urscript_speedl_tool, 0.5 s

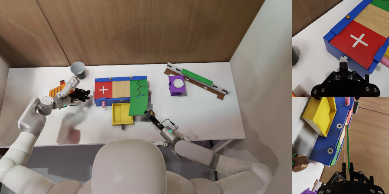R 18 1093 427, -62 23 75, -33 -94 2, 7. L -308 1140 571, 61 55 57, 69 0 -73, 0. Camera 1228, 1 90 43, 100 -1 0

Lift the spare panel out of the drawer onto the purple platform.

speedl(in_tool([-0.236, -0.074, -0.052, -0.20, -0.32, 0.33]), a=5) # right
rq_move(255) # right
speedl(in_tool([0.000, -0.001, -0.001, 0.01, 0.00, -0.01]), a=5) # left
rq_move(255) # left
